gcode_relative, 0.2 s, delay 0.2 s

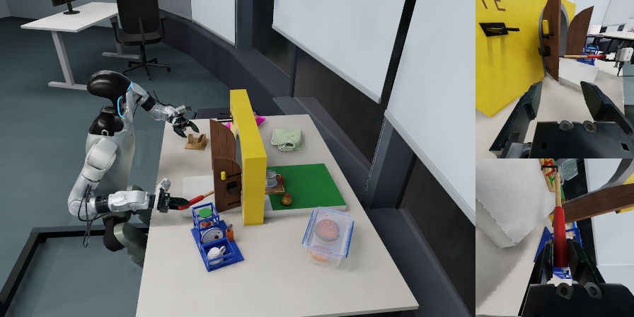R 256 -185 83, 97 6 -25, 25 -37 90, 18. L 267 188 153, 60 -78 -17, -80 -60 -1, 59. Camera 367 -1108 909, 6 82 -57, 100 -8 0

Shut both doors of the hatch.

T1 G91 G1 X6.9 Y2.0 Z2.8 A-0.1 B0.9 C-0.8 S0.0
T2 G91 G1 X0.0 Y0.0 Z0.0 A0.0 B0.0 C0.0 S60.3
